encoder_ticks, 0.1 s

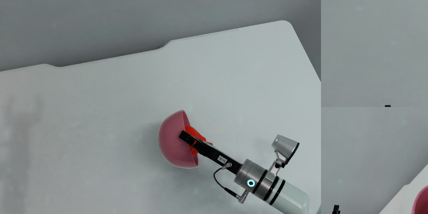R joints -1 100 -145 -61 21 -49 72, 339 -98 152, 75 65 -10, 19 -37 -91, 6. L joints -14 -119 78 31 11 62 -33, 508 302 259, 96 -15 22, -19 -97 17, 62. Camera 116 13 811, 42 -10 -90, -24 -97 0
2038,3189,399,1354,2284,1487,2873,6,1889,700,2935,2400,2170,2756,1668,62

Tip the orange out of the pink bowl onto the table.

2031,3229,400,1423,2315,1416,2936,0,1889,700,2935,2400,2170,2756,1668,62
